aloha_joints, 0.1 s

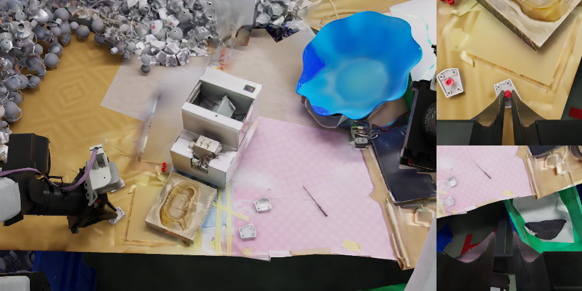R joints -11 86 111 -87 -6 -9, 280 -271 316, 48 1 -88, -1 -100 -1, 19. L joints 18 71 23 -24 49 65, 216 187 27, 43 -66 -62, -83 -55 2, 7. Camera -63 -99 802, 52 14 -84, 26 -97 0
[0.310, 1.237, 0.393, -0.411, 0.856, 1.142, 0.09, -0.191, 1.498, 1.937, -1.512, -0.099, -0.152, 0.22]

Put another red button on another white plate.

[0.310, 1.231, 0.398, -0.417, 0.856, 1.146, 0.01, -0.191, 1.498, 1.937, -1.512, -0.099, -0.152, 0.23]
